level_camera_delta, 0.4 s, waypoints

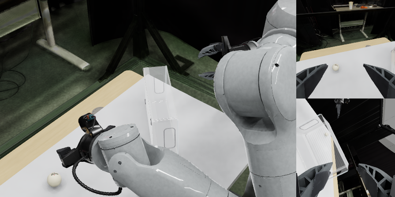R 166 753 1016, -95 2 -32, -17 -88 44, 56. L -163 717 651, -48 59 65, 81 1 58, 79. Camera 931, 0 66 75, 100 0 0

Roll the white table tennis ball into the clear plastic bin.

R461522434539464520499
